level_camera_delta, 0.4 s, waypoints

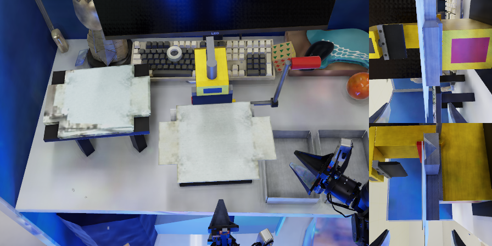R 200 862 415, -79 0 62, 0 100 0, 52. L 22 860 303, -2 0 100, -1 100 0, 50. Camera 1011, -6 85 52, 100 7 0

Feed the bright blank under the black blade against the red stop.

done
